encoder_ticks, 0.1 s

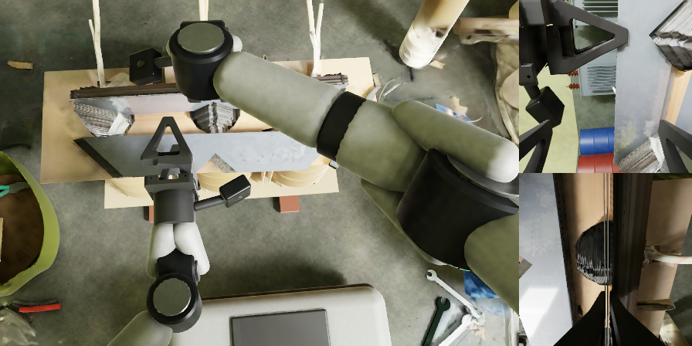R joints -53 -15 -62 -50 -25 52 -69, 516 102 85, 4 0 -100, 100 0 4, 4. L joints 18 51 -34 -131 -67 43 10, 432 163 106, 100 0 -9, -9 0 -100, 89. Camera 198 81 713, 27 -7 -96, -8 -100 5
1449,1874,1344,1481,1762,2643,1261,4,2255,2626,1660,557,1291,2538,2158,89

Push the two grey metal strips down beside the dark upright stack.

1449,1881,1340,1471,1765,2647,1266,20,2258,2627,1661,559,1295,2534,2161,90
